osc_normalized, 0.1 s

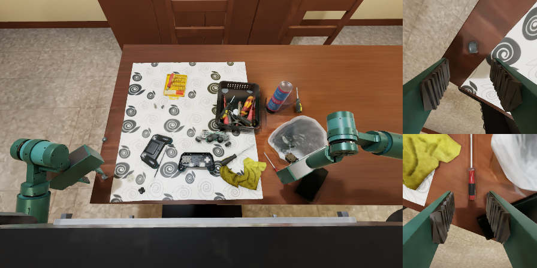R 218 -319 90, 5 1 -100, 45 -89 1, 36. L 210 401 90, 0 -1 -100, 61 -79 1, 46. Base. Head 0 66. Camera 64 3 800, 40 0 -92, -1 -100 0

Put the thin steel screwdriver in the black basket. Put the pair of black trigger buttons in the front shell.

[0.000, 0.000, 0.000, 0.000, 0.000, 0.000, 0.15, 0.000, 0.000, 0.000, 0.000, 0.000, 0.000, -0.11, 0.000, 0.000, 0.000, 0.000, 0.000]
